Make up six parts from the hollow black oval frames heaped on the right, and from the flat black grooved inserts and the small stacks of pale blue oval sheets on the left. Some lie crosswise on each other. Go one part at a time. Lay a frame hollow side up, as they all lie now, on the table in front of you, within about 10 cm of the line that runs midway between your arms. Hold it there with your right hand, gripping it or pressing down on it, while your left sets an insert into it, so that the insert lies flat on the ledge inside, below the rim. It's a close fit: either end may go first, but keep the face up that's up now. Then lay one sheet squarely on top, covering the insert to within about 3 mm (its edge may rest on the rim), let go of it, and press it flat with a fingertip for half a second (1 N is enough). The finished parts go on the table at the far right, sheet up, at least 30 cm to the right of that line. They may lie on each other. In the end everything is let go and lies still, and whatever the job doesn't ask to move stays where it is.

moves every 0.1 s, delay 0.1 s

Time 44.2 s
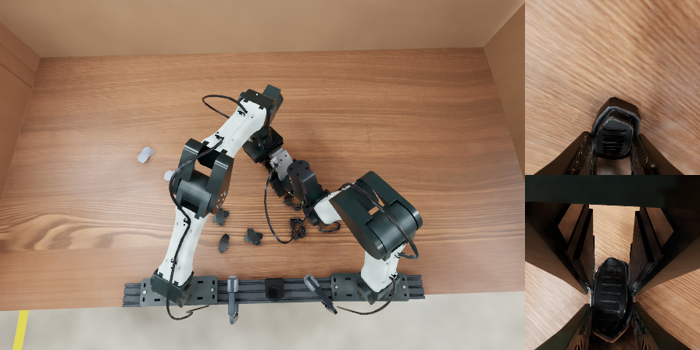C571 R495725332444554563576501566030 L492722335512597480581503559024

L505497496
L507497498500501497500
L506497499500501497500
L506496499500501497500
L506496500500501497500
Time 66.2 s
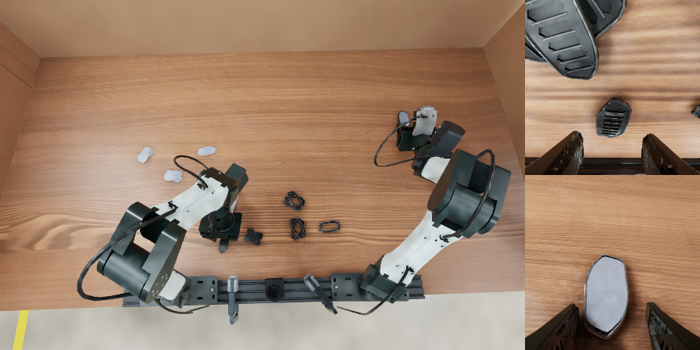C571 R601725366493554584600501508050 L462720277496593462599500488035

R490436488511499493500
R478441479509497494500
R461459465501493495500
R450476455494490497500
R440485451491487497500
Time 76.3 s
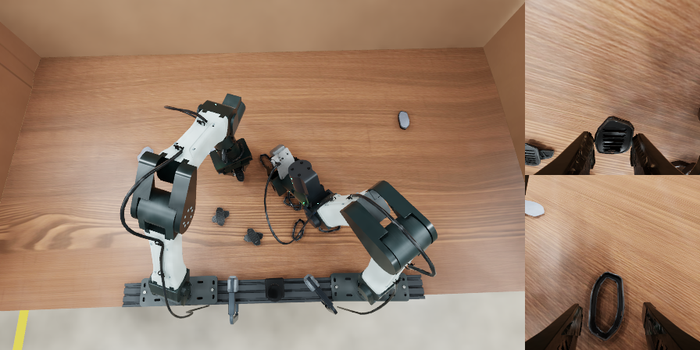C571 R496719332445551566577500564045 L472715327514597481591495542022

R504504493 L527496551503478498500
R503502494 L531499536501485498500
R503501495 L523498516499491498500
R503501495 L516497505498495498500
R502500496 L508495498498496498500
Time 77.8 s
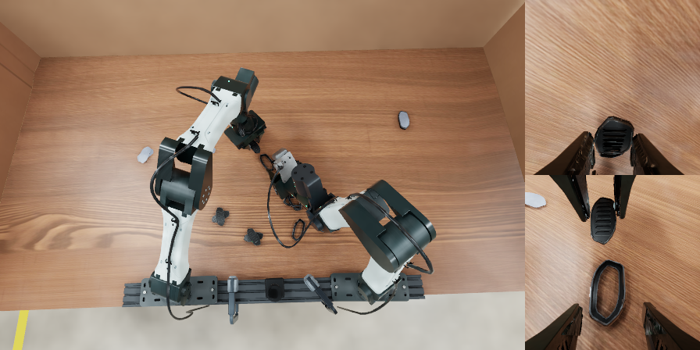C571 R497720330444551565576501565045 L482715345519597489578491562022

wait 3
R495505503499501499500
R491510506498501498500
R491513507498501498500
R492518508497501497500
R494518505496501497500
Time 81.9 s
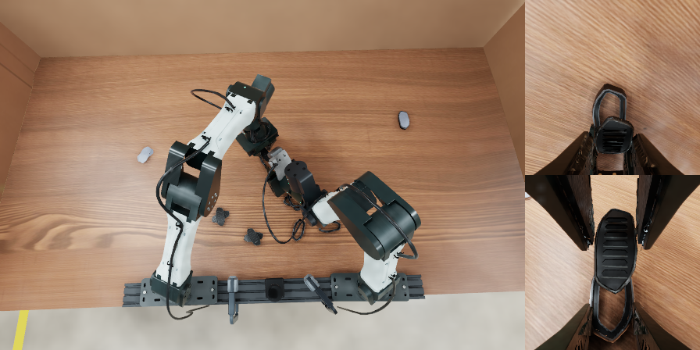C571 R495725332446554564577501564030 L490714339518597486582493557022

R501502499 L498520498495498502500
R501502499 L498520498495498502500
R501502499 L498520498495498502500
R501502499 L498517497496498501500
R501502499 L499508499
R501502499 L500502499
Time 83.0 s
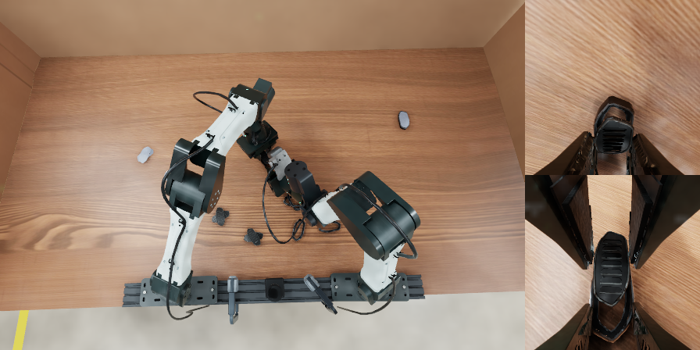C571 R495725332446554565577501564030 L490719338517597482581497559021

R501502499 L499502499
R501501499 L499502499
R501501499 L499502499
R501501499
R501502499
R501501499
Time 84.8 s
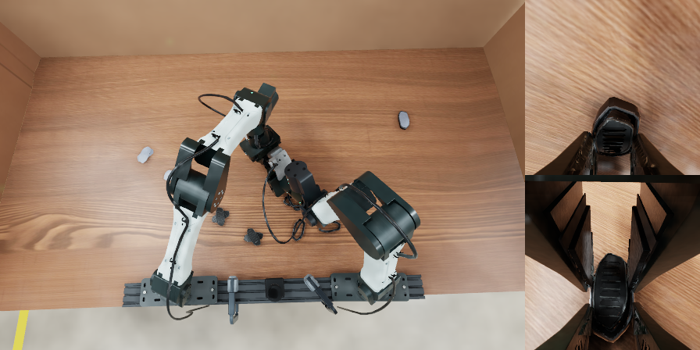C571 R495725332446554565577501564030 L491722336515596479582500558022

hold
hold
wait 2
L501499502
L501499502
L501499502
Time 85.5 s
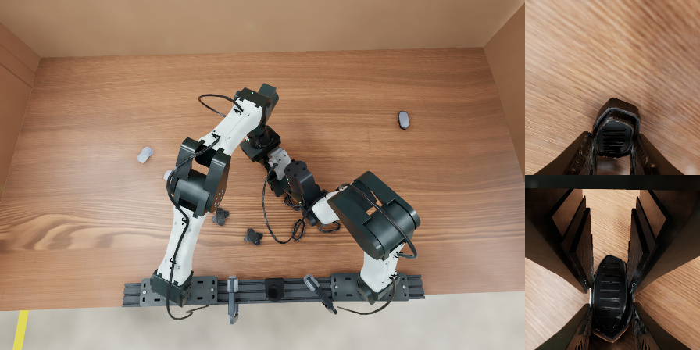C571 R495725332446554565577501564030 L491722336515596479581500558021

L501499502
L501499502
L501499501
hold
hold
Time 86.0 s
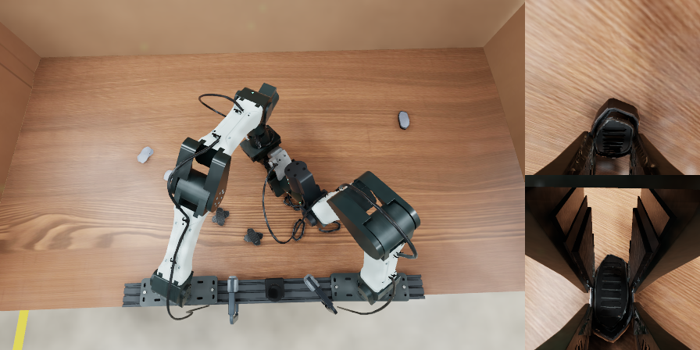C571 R495725332446554565577501564030 L491722336515596478581500559021

L503498498500501500500
L505497496499502500500
L505498497
L502499497
L501499498
L500499498
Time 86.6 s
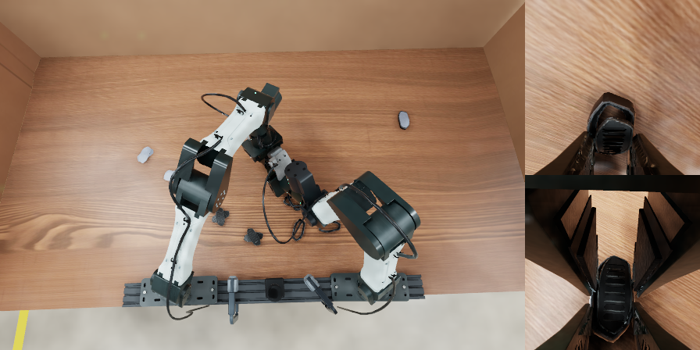C571 R495725332446554565577501564030 L492722335514597478582501558021

L500499498
L500500498
L500500498
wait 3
L501500497
L501500496
L501500496
L501500496
L501500496
L501500496
L501500496
L501500497
L500499497
L501499497
L501499497
L501499498
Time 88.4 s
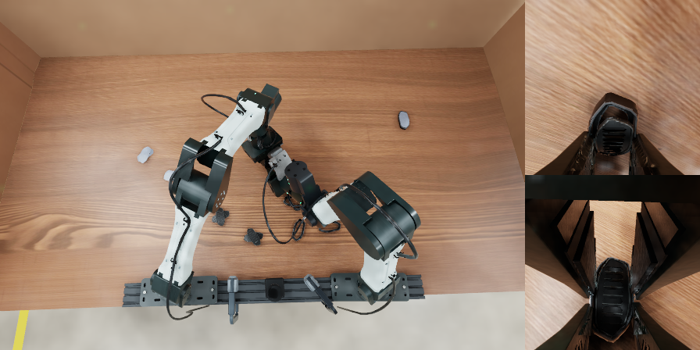C571 R495725332446554565577501564030 L492722335514597478582501558021

L501499498
L500499498500501500514
L500499498500501500509
hold
hold
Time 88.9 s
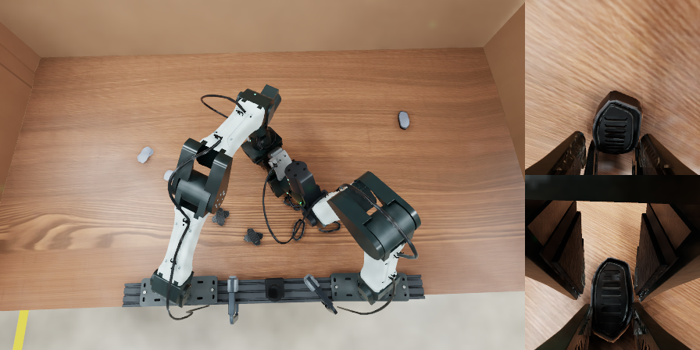C571 R495725332446554565577501564030 L492722334514596478582501558032

hold
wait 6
L500491503502501499500
L499483504504502498500
L487480508505505498500
L473478511505508498500
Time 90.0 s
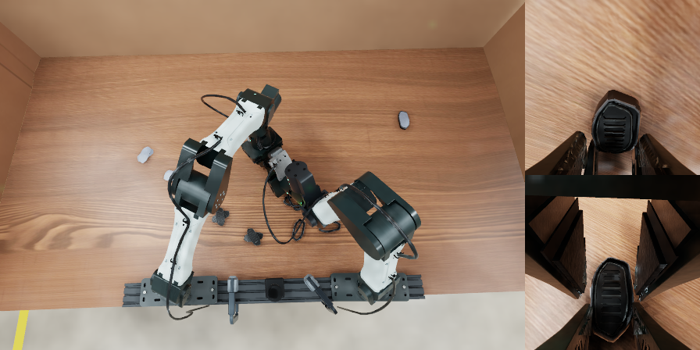C571 R495725332446554565577501564030 L492721334515596478583500556031

L447483515504512500500
L423489517502515501500
L409493518502517502508
L406494517503520503508
L408493514504523503505
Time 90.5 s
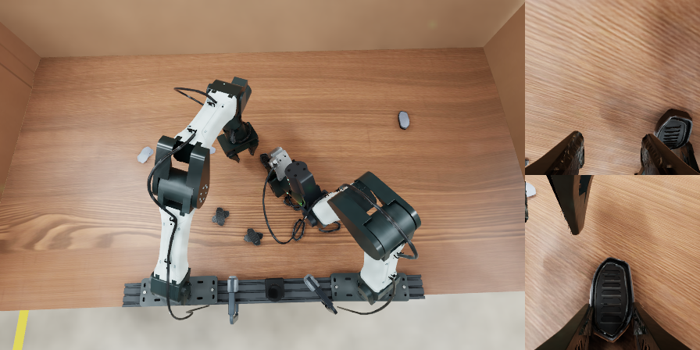C571 R495725332446554565577501564030 L472718337515595474591498542036

L408493513504524504500
L407493512503524504500
L406494512503524504500
L406496515504525504500
L405501514502525505500
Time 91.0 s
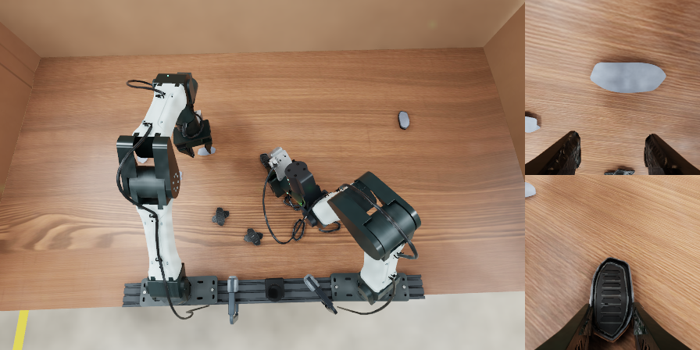C571 R495725332446554565577501564030 L440715341509596473598496518039

L405507511500523505500
L405510509499521505500
L415511507499517505500
L425512505499514505500
L445514503499510505500
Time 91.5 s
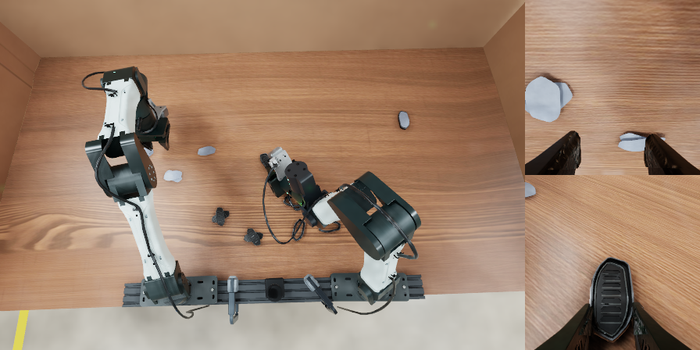C571 R495725332446554565577501564030 L409715345502596474600496495039

L458516502499507505500
L471513501499504505500
L477509501499502505500
L479506501500500504500
L479506501500498504500
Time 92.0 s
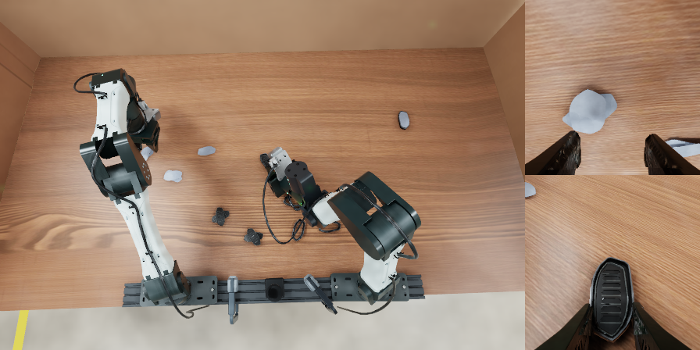C571 R495725332446554565577501564030 L402718346500596472599496485039

L480506501500498505500
L480507502500497505500
L483506500499498504500
L489504500500498503500
L495501500
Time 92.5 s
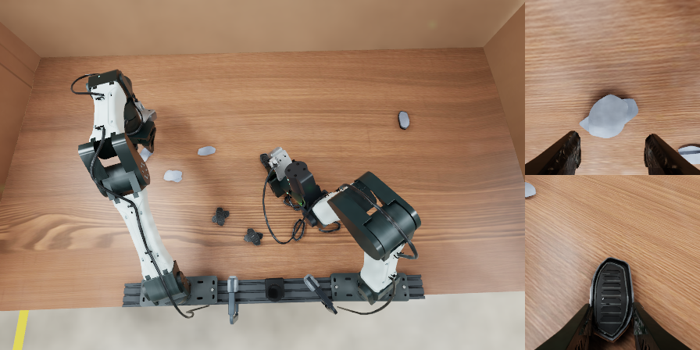C571 R495725332446554565577501564030 L397719346497596472599499486039

hold
hold
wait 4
L501499499
L501499499
L501498499
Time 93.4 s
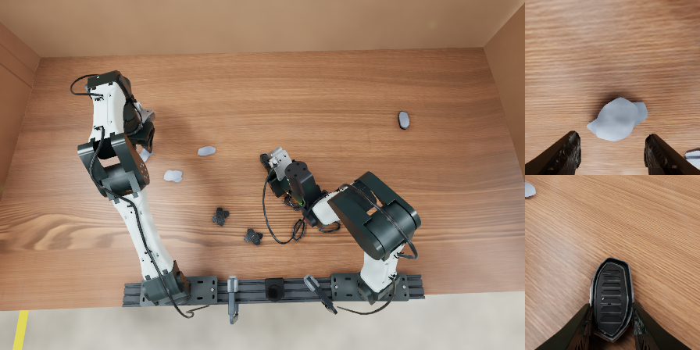C571 R495725332446554565577501564030 L396720346496596472599500487039

L501498500
L501497501
L500497501
L500497501
L500497501
L500497501
L500497501
L500501501500505499500
L500505501499510499500
L500508500498509499500
L501511499497507499500
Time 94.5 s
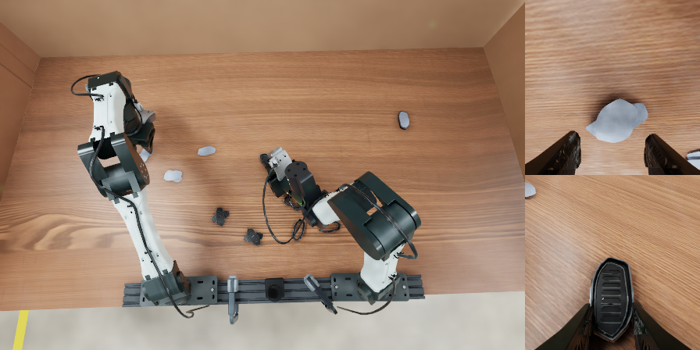C571 R495725332446554565577501564030 L396720346496596472599500484039

L500512498497505500500
L500513498497504500500
L500513497497503500500
L501512496496503499500
L501512496496503499500
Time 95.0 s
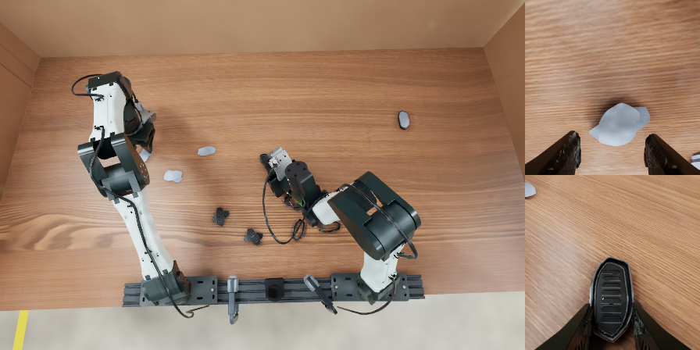C571 R495725332446554565577501564030 L396721347495596473598500482039

L501511497496503499500
L501511497497503500500
L500511498497502500500
L501510497497502500500
L501508498
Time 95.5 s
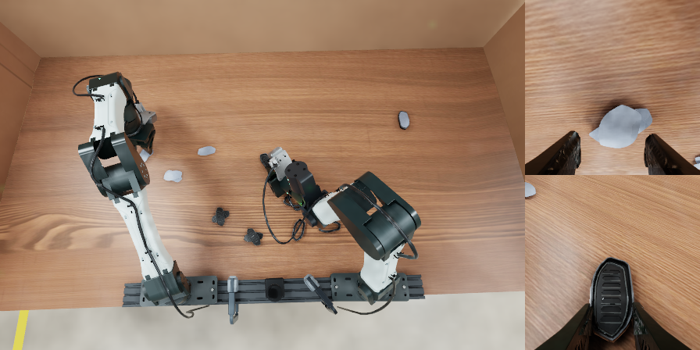C571 R495725332446554565577501564030 L396722346495596472598499480039

L501503499
hold
hold
hold
L500501500
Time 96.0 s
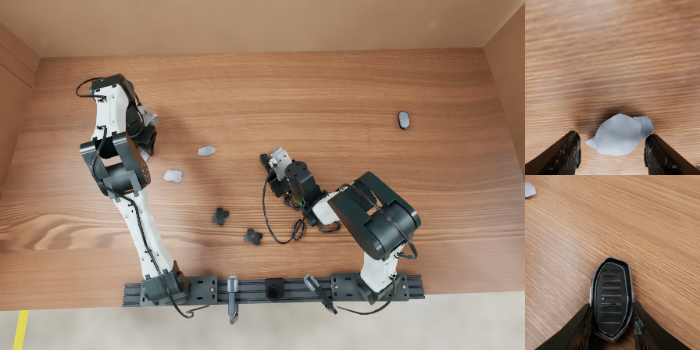C571 R495725332446554565577501564030 L396724346495595470598499479039

hold
hold
hold
L500500500500500500482
L500500501500500500482
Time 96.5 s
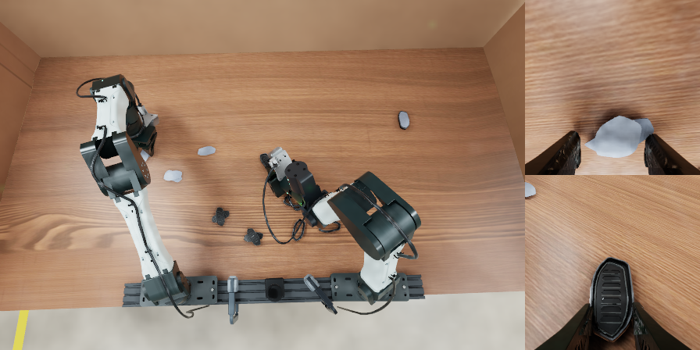C571 R495725332446554565577501564030 L396724346495595470598499479034

L500500500500499500491
hold
hold
hold
L500500500500500499506
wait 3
L500489503502500501500
L499477504505500501500
L500471504507498502500
L501464504508496502500
L515463504508490501500
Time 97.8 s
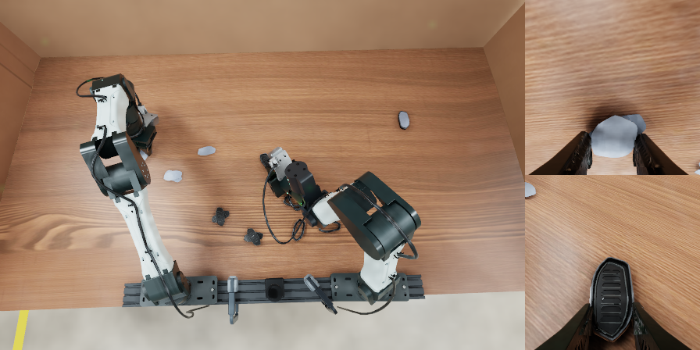C571 R495725332446554565577501564030 L396722346494595471598500479025

L529468504507485500500
L552477500504478498500
L570483498502475497500
L579485497502471496500
L579484497503469496500
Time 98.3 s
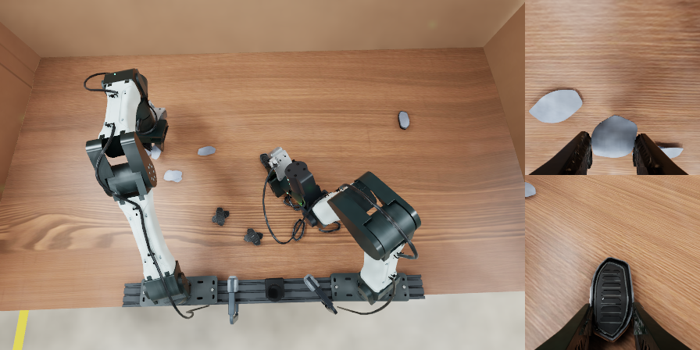C571 R495725332446554565577501564030 L411717345499596472600500497025

L577483498504467496500
L576483498504466496500
L576485497503465496500
L577486496502465496500
L576487496501465497500
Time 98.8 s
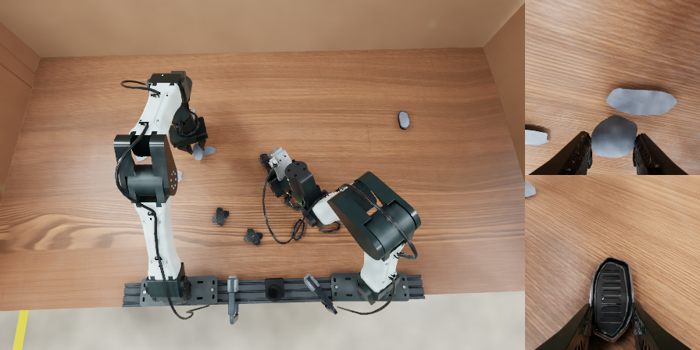C571 R495725332446554565577501564030 L442717343511596476595497530025

L575487496501466497500
L574488496502470496500
L573488496502473496500
L564488498502481497500
L555489500501488497500
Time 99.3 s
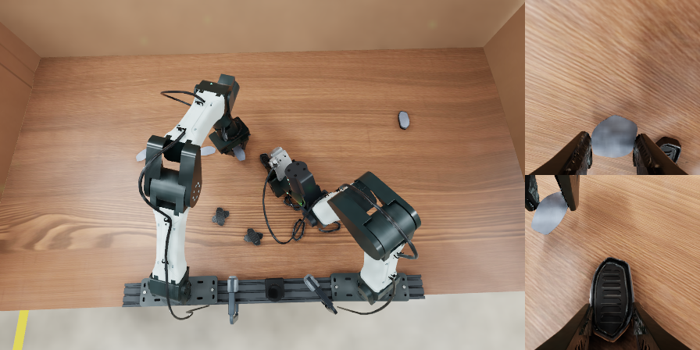C571 R495725332446554565577501564030 L473719341519597483582494557025

L541493498500495498500
L532501497498499499500
L521509493495500501500
L514510492494500502500
L509503495497500501500
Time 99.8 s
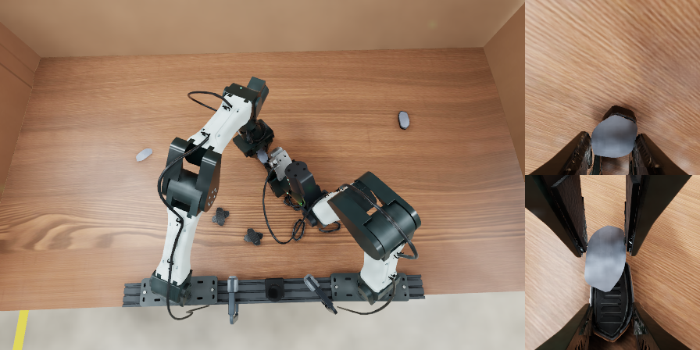C571 R495725332446554565577501564030 L488720339519596481581495559025

L507497500
L504496502
L503495502
L503496502
L503496502
L502497501
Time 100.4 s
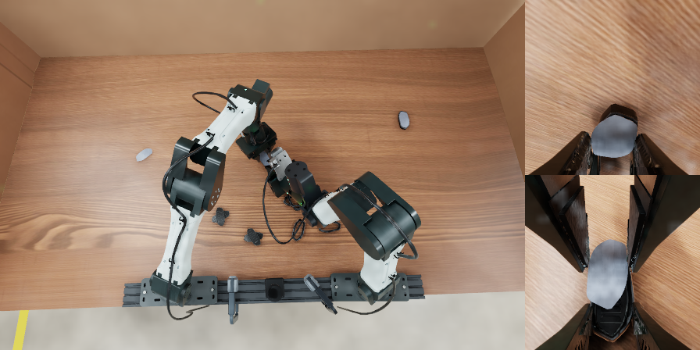C571 R495725332446554565577501564030 L489720338518596480581497558025

L502498500
L501499499
hold
hold
hold
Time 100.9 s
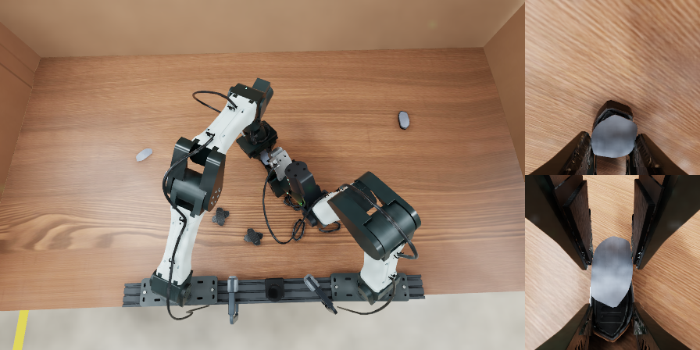C571 R495725332446554565577501564030 L490720338519596480581496559025

hold
L503502496498498501500
L505503492496496503500
L507504491496497503500
L506505492497499502500
L503505496
L500505499
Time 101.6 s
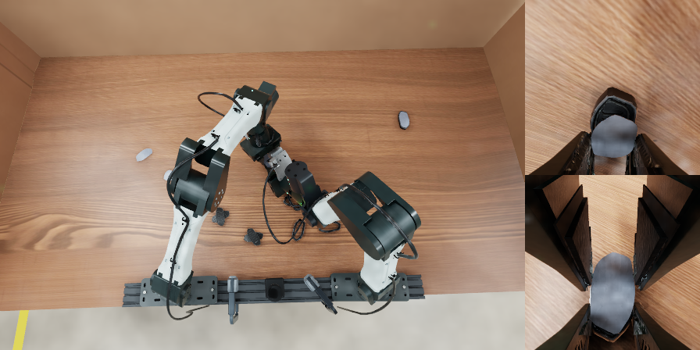C571 R495725332446554565577501564030 L492720335517596477580500560025

L499505499
L499504500
L499503500
L499503500
L499502500
L499503500
L499502500
L499502500
hold
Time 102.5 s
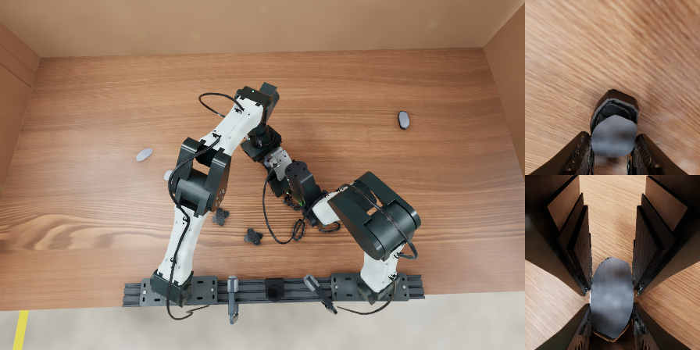C571 R495725332446554565577501564030 L492721335517596476580501561025

hold
hold
L499501500
L499502500
L499502500499500501500
L499502499
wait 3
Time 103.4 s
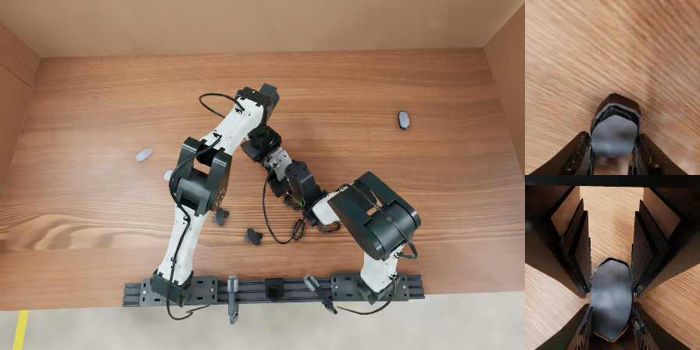C571 R495725332446554565577501564030 L492722335516595475579502561025

hold
L500499501500500500514
L500499501500500500505
hold
hold
hold
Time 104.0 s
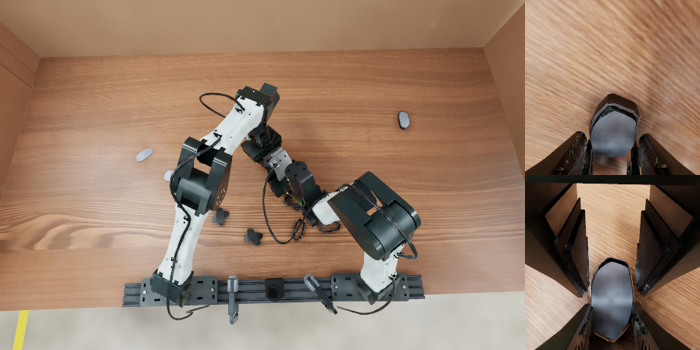C571 R495725332446554565577501564030 L492722335516595475579502561030

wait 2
L499494501501500499500
L499488501502499499500
L501485504504500498500
L502483507505500498500
L506484510506500497500
L510485512506501497500
L511488510505502497500
L509494505503502498500
L505503499
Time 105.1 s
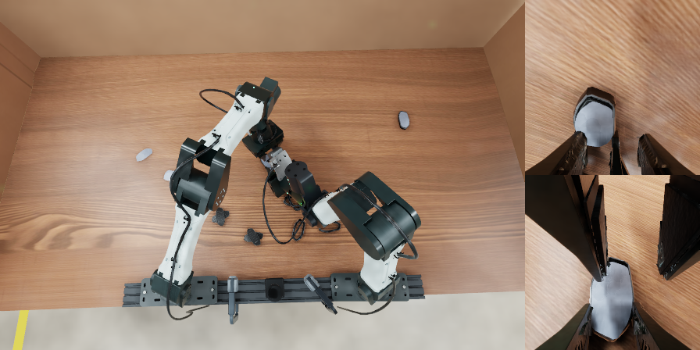C571 R495725332446554565577501564030 L494719338519596480580497560030

L504508497499501500500
L503510498498501501500
L502512498
L502510499
L502506499
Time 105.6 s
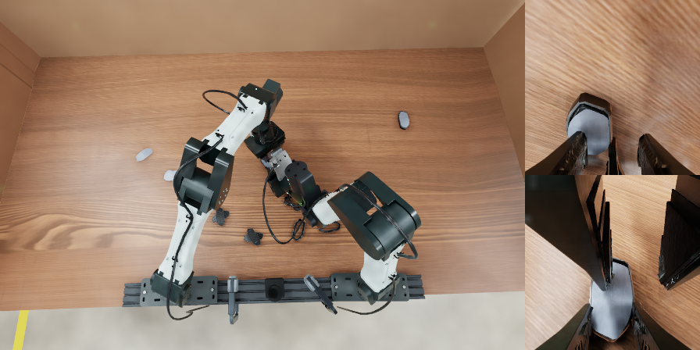C571 R495725332446554565577501564030 L495722338518596478580499560030

L501504499
L501504499
L501504499
L501504499
L501504499
L501504499
L501504499
L500503498
L500503497
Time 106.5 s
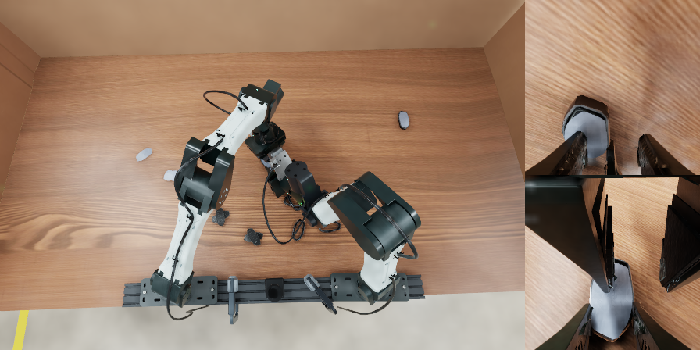C571 R495725332446554565577501564030 L495722338518596478580498560030

L499503497
L499503497
L499503497
R500497501 L500486498501500499500
R499494501501500500500 L500470499504500498500
R499493501 L499466500506501497500
R499493501 L499462504508502496500
R499493501 L489449509510502495500
R499493501 L478440513512503494500
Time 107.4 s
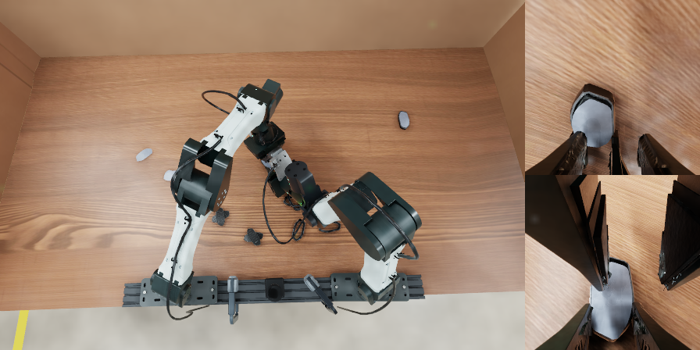C571 R495725332446554564577501564030 L495719337518596480580497559030

R499493502 L459448498510502495506
R499494502 L441461482506501496506
R497480503505499503500 L438476466503500498500
R496466505508499505500 L443484458502500498500
R502457506508499505500 L460488447499499498500
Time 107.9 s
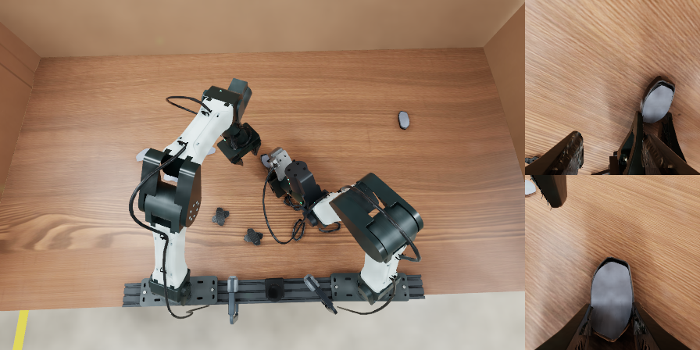C571 R495725331446555564577501564030 L476710329521596483579494561035

R506451508507499505500 L473489440498497497500
R529460515506503503500 L496491437497497497500
R549470523504507503500 L512491435496496496500
R564480528503509502500 L526494437496497497500
R565484528503509502500 L534497435496497497500
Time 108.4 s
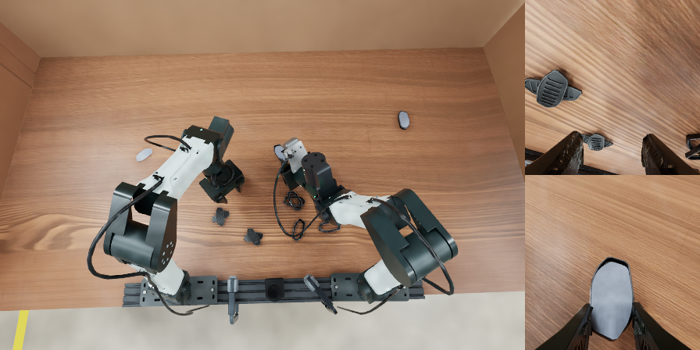C571 R508716336452555569582500557030 L469711301521594475578500562035

R564482529505508502500 L531501445496498497500
R564481529506507502500 L526504453496497498500
R564479531507507502500 L518504469498497498500
R564476535509507502500 L513502479499497497500
R565474540510507502500 L508497492501497497500
